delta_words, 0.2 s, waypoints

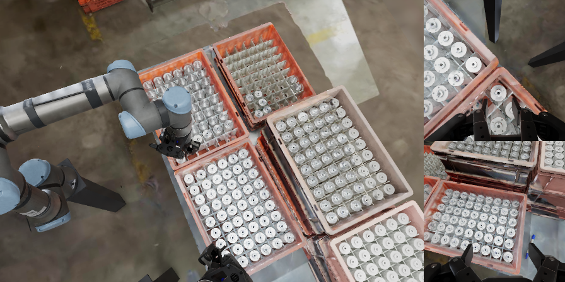R 60 845 -66, 39 85 34, 63 2 -77, 88. L -111 1014 281, -7 98 -20, -95 -1 30, 42. Camera 1265, 0 95 30, 100 0 0

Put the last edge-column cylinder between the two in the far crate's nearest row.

L down 14 tipaway 0 close 1
